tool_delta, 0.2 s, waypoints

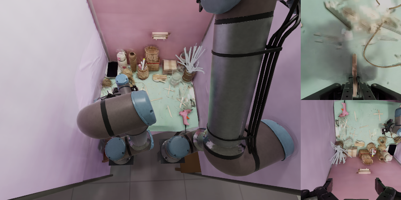R 220 275 483, -2 88 48, -100 -1 -2, 88. L -155 987 466, 0 100 0, 15 0 99, 9. Camera 999, 2 90 44, 100 -2 0

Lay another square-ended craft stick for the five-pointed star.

L500500482500500500499
